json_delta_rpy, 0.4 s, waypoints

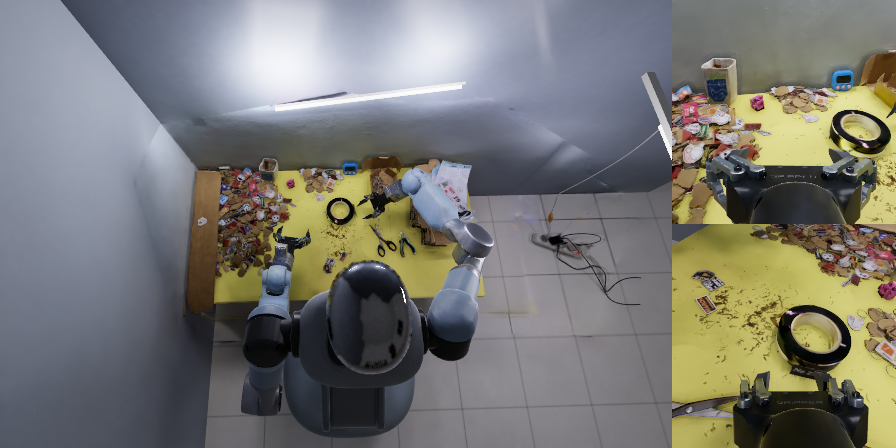R 517 -70 37, -10 64 -76, 93 34 16, 60. L 429 205 111, 82 -14 -55, -17 -99 1, 103. Camera -22 53 1408, 33 -1 -94, -2 -100 0

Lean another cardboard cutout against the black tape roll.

{"right": {"position": {"x": -40.0, "y": 17.8, "z": 14.7}, "rotation": {"roll": -6.5, "pitch": -17.0, "yaw": 20.6}, "grip": 0.56}}
